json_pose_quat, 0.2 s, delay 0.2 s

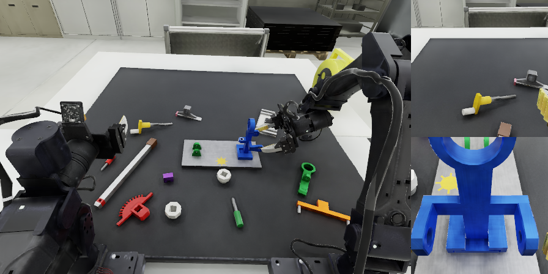R 361 -145 77, -3 88 -47, 100 3 -2, 88. L 245 273 213, 100 -1 -4, -1 -100 1, 88. Camera -155 38 522, 76 -1 -65, 2 -100 4
{"right": {"position": [0.361, -0.145, 0.077], "rotation": [0.375, -0.601, -0.611, -0.354], "gripper": 0.088}, "left": {"position": [0.245, 0.273, 0.213], "rotation": [0.005, 0.722, 0.000, 0.692], "gripper": 0.088}}

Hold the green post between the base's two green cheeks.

{"right": {"position": [0.358, -0.155, 0.092], "rotation": [0.375, -0.650, -0.586, -0.305], "gripper": 0.087}, "left": {"position": [0.245, 0.273, 0.214]}}
